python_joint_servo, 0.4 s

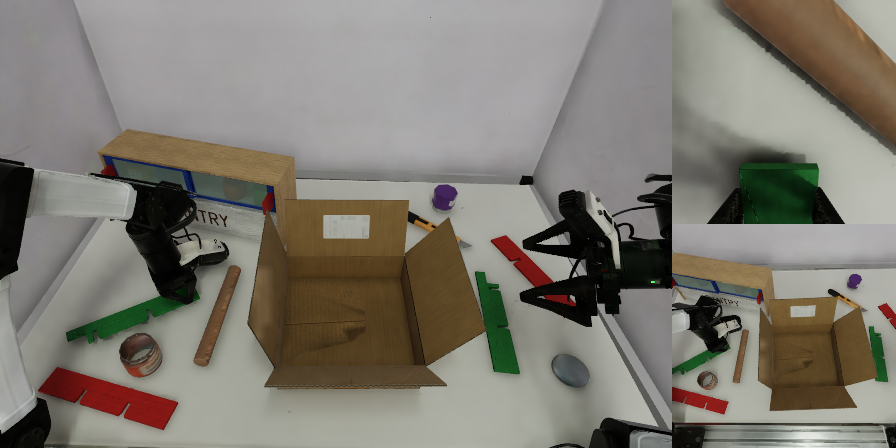R joints -10 56 58 -72 -63 -68, 188 -276 274, 29 86 -42, -94 33 1, 95. L joints -16 110 69 -45 7 40, 329 282 22, 3 -13 -99, -83 -55 5, 43. Camera -183 -18 678, 74 0 -67, 2 -100 2
right.servo_j([-0.169, 0.974, 1.004, -1.254, -1.106, -1.182])
right.gripper.move(0.095)
left.servo_j([-0.286, 1.915, 1.201, -0.792, 0.123, 0.694])
left.gripper.move(0.043)

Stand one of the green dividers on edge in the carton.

right.servo_j([-0.117, 0.997, 1.046, -1.258, -1.041, -1.165])
right.gripper.move(0.055)
left.servo_j([-0.302, 1.809, 1.412, -0.999, 0.219, 0.562])
left.gripper.move(0.032)
